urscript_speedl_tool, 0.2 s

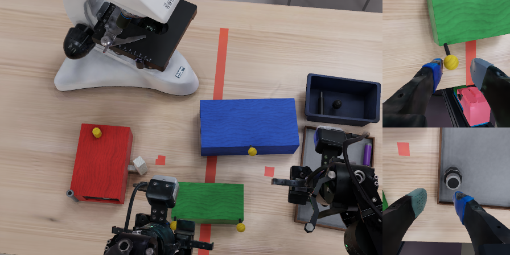R 212 812 188, -1 98 19, 99 3 -11, 34. L -24 816 119, 27 91 32, 96 -22 -18, 31. Camera 890, 0 94 35, 100 0 0

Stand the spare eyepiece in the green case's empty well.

speedl(in_tool([0.009, 0.032, -0.002, -0.08, -0.17, 0.13]), a=5) # right
rq_move(161) # right
speedl(in_tool([0.002, 0.002, 0.001, -0.02, 0.00, -0.01]), a=5) # left
rq_move(168) # left
